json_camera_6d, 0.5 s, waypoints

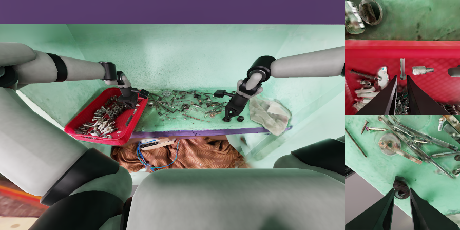R 286 2 551, -8 66 75, 64 -54 54, 25. L -223 -48 621, 6 70 71, -14 71 -69, 16. Base. Camera 434, 1 -69 -72
{"right": {"position": [0.286, 0.002, 0.551], "rotation": [-0.762, -0.523, 0.381, 0.643, -0.542, 0.541], "gripper": 0.025}, "left": {"position": [-0.223, -0.048, 0.621], "rotation": [0.988, 0.061, -0.143, -0.144, 0.709, -0.690], "gripper": 0.016}, "base": [0.000, 0.000, 0.000]}

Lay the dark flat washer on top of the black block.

{"right": {"position": [0.286, 0.006, 0.557], "rotation": [-0.762, -0.523, 0.381, 0.643, -0.548, 0.535], "gripper": 0.039}, "left": {"position": [-0.223, -0.048, 0.621], "rotation": [0.988, 0.061, -0.141, -0.142, 0.708, -0.691], "gripper": 0.017}, "base": [0.000, 0.000, 0.000]}
